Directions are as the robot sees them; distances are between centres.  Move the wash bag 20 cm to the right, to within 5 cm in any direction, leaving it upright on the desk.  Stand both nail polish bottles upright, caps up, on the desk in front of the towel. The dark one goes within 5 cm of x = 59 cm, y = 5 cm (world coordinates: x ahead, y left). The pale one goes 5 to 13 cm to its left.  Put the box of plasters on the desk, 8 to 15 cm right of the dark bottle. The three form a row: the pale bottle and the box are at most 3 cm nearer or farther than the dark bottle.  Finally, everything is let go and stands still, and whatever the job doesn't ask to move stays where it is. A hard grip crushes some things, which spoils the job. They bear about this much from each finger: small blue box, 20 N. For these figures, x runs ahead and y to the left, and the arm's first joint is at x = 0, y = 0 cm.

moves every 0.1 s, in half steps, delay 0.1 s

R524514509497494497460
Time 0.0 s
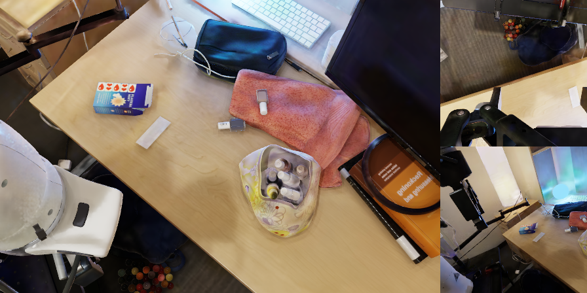C565 R447642282492599509445488583087e337564246

R550528521495490494460
R572540530492484491460
R561536525493486494470
R568538525492484493480
R576536525490484491490
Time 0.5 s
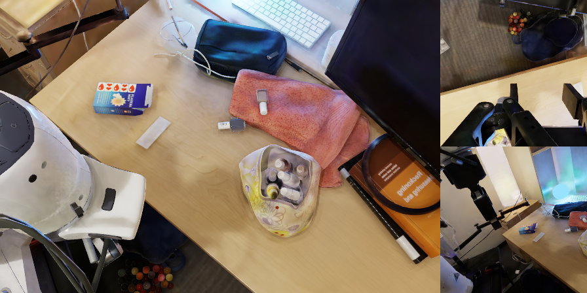C565 R454647286495600507441491580049e343561248

R588536528489482488500
R569528521490484491500
R572530524490484493500
R578532525490482491500
R587536530491480489500
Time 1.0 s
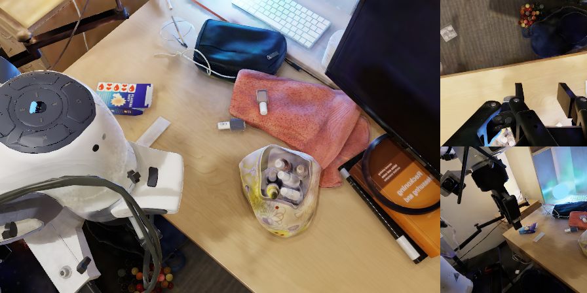C565 R466654291500600503435498576043e355557253

R570530523492484491500
R572532524490484493500
R578534525490484491500
R589536531489482488500
R572530526492484491500
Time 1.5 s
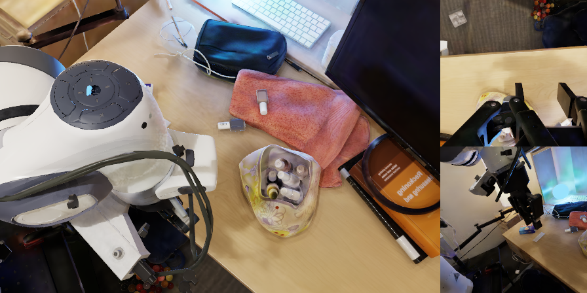C565 R478661296506600500428505570043e366555259

R574532526490484493500
R579534528490482491500
R588536533491480489500
R572530526492484491500
R575534527490484491500
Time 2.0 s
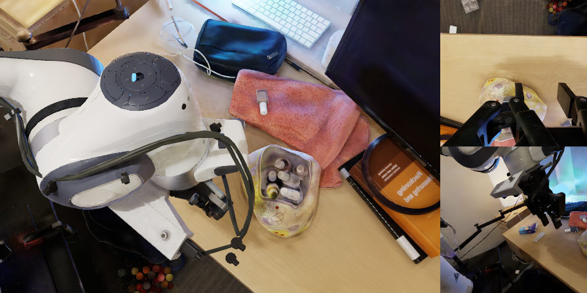C565 R490667301512599496423511563043e378556266

R579536528490482491500
R588538535491480489500
R571530528492484491500
R575534529490484491500
R581536530490484491500
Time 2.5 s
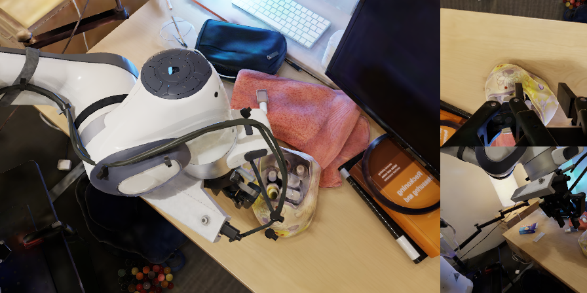C565 R502674305517598494419518556043e390558273

R590538535491480489500
R573532528492484491500
R575534529492484491500
R581536530490482491500
R590538535491480489500
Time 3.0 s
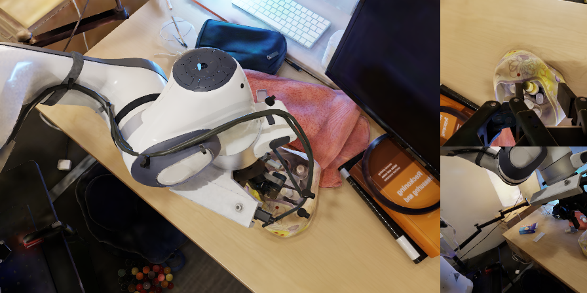C565 R514680310523597491416524548043e400563280

R572532530492484491500
R574538531492484491500
R577538529491484489500
R579538530491482489500
R569532527492484491500
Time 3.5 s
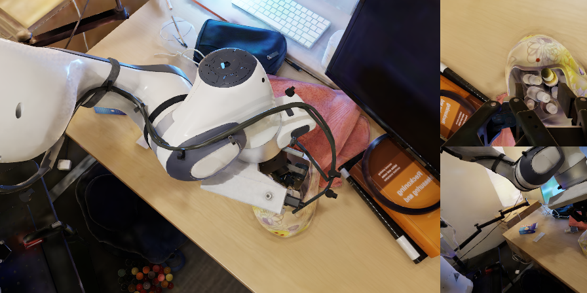C565 R525687315529595490413531539043e410569286

R560532522494486492500
R553528518494488492500
R546524514494488492500
R539522510495490494500
R536516507495490494500
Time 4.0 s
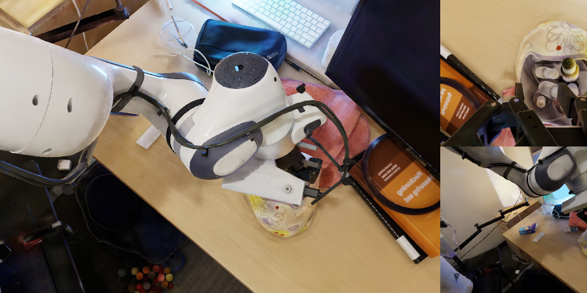C565 R534693319533594489412535533043e416575291

R532514503495492494500
R531510501495492494500
R529510500495492494500
R529510500495492494500
R525508499497494497500
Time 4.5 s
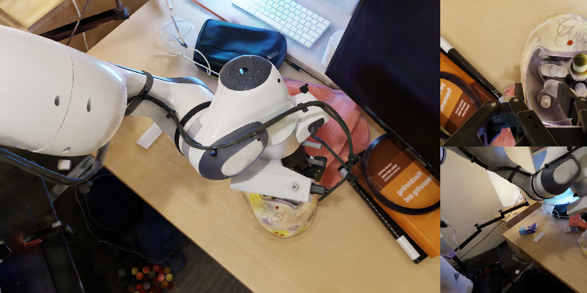C565 R537696320536593489412537530043e419578292

R520504498497494497500
R516500496
R514498496
R512496495
R512496495
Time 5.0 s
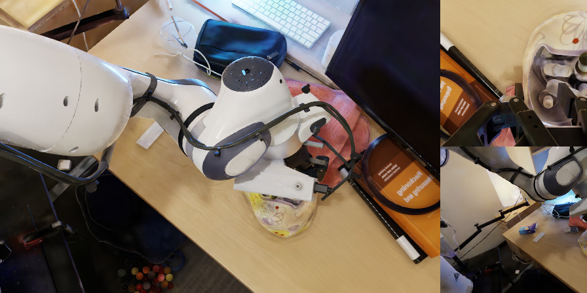C565 R538697321536593489412538528043e420579293

R510498495
R507500496
R505502497
hold
hold
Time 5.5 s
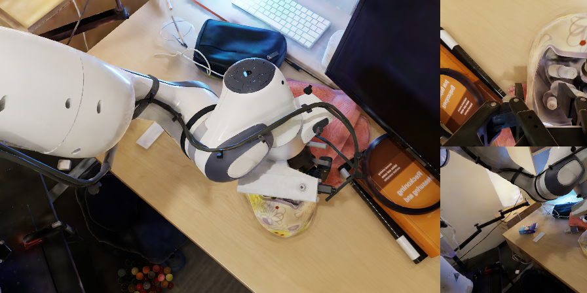C565 R540697320537592488412539527043e421580293

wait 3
R507520492
R513538485500504500500
R518548480
R522552484
R522548490
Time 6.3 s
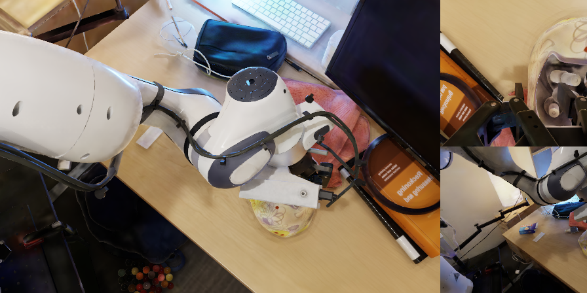C565 R541701318537592488412539527043e423582293

R520538498
R516530501
R512522502
R508514502
R508512502
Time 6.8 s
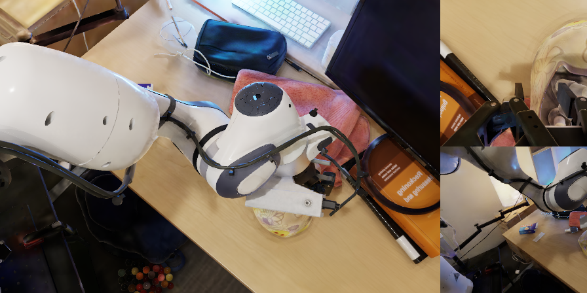C565 R544708316537592487412539527043e427587294

R508514502
R508516500
R506516500
R504512501
R503508503
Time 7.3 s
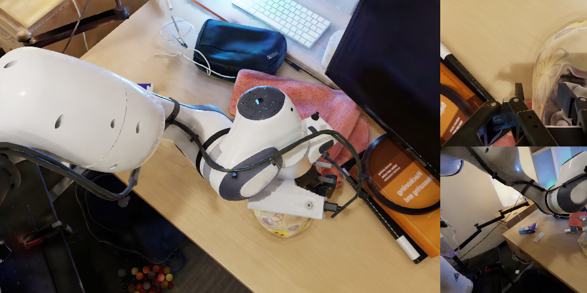C565 R545710316537592487412540527043e428588295

R501504504
R501502504
R499502504504502501460
R499502504504502501460
R499502504504502501460
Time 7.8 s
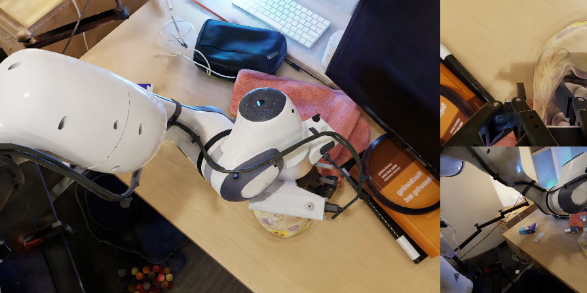C565 R546711316538592487412540527035e429589295

R499502504502500501470
R499502504502500501480
R499500504500500500489
R498502501500500500493
R498502501500500500493
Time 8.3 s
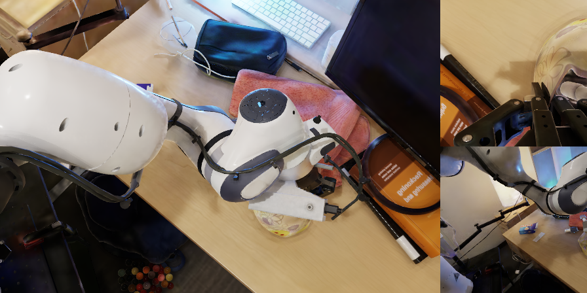C565 R546711316537592488412539528006e429589294

R498502501500500500493
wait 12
R498478499
R501456498
R512448474
R524442449
R535450419
R544458401
R543462406
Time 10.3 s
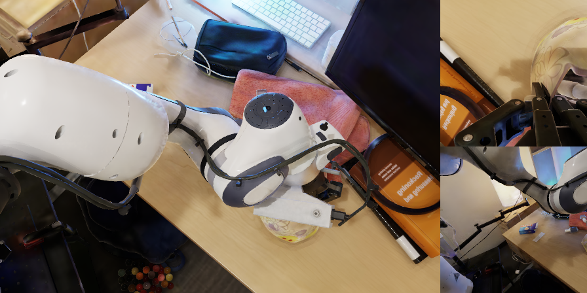C565 R548708311538592489413540529005e429588292

R547462412
R550466417
R548468429
R550472423
R553474420
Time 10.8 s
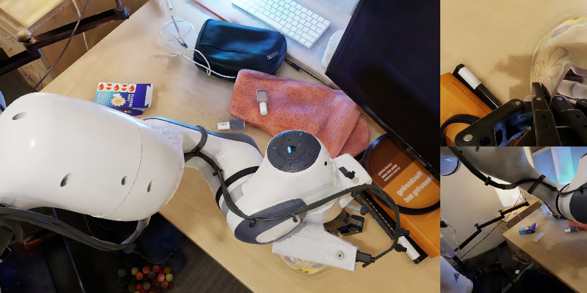C565 R555706295538592488413540529005e433589284

R550474423
R553474420
R552472424
R548472431
R541472446
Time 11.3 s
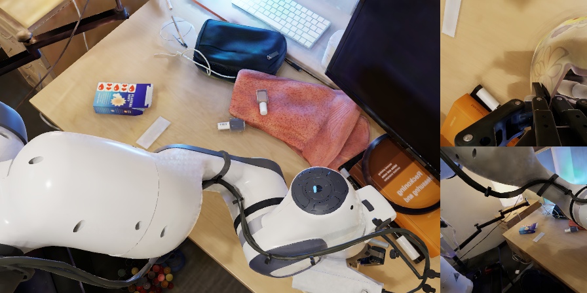C565 R563707281538592488413540529005e436593278

R534480456
R529484467
R525488472
R521486477
R518488482
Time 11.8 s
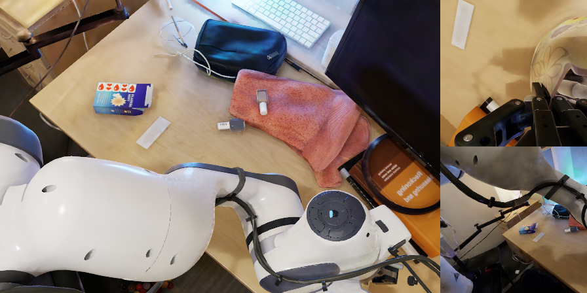C565 R567708274538592488413540529005e439596274

R515488486
R512492487
R512498489
R510502488
R510502488
R510502488
R510502488
R510502488
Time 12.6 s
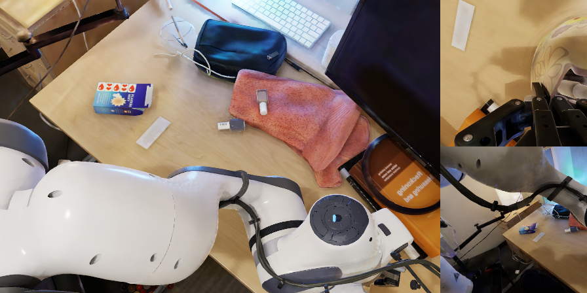C565 R568709273538592489413539529005e440597274

R510502488
R507500490
R507498492
R504498495
R501496498
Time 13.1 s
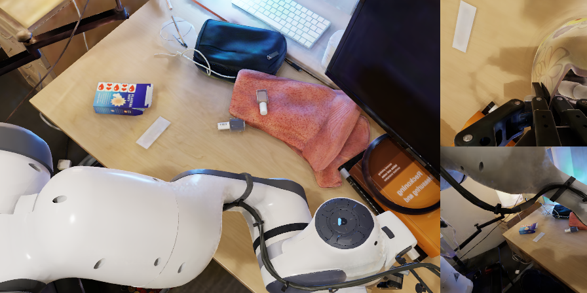C565 R569709272537592488413539529005e441598273

R498496499
R496496499
R496496499
R496498499499500502532
R496498499499500502532
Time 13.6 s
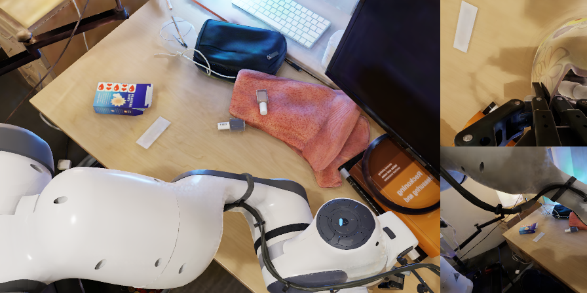C565 R569709272537592488412539528006e441599273

R496496499499500502530
R495498503499500502520
R494498505500500500511
R496498505
R496498505
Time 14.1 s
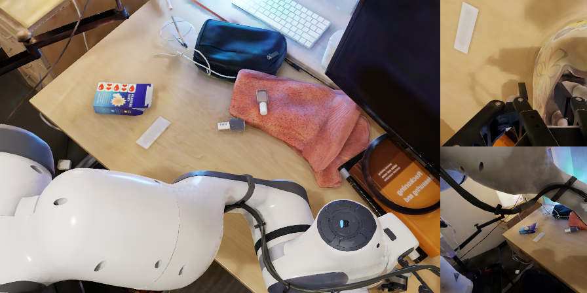C565 R569709271537592488412539528036e441599273

R496498505
R496498505
R497498503
R496498501
R496498499
R496498499
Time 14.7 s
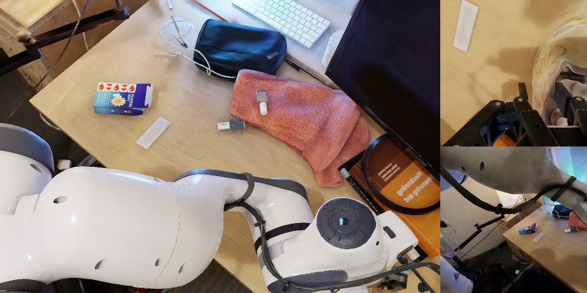C565 R569709272537592488412539528036e440598273

R487452502
R477406506
R449390522501494502500
R421392539501486504500
R400428554500478506500
R391464557500474508500
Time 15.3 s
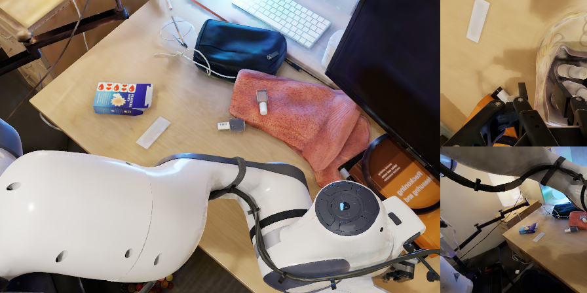C565 R566695276539592490412540526036e435590273

R389490557500470508500
R417500540501476504500
R424500538501476502500
R426496538502476501500
R422494545502472501500
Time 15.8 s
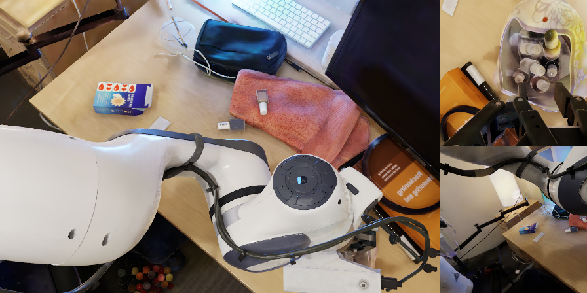C565 R550693287535594496407535512036e426579273

R437490535502478501500
R435490537502478501500
R432490538504476499500
R425492547504474499500
R440492534504480499500
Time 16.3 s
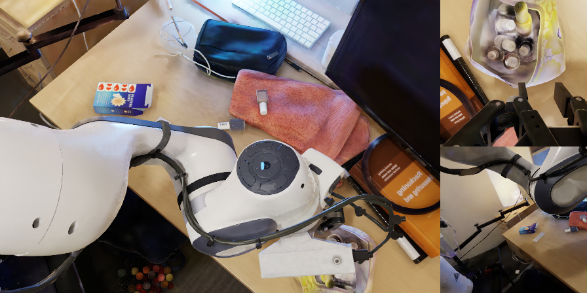C565 R538693296533594501406533498036e420573273

R437494535504480499500
R436494539504478499500
R429496548504474499500
R445494536504480499500
R443496537504480499500
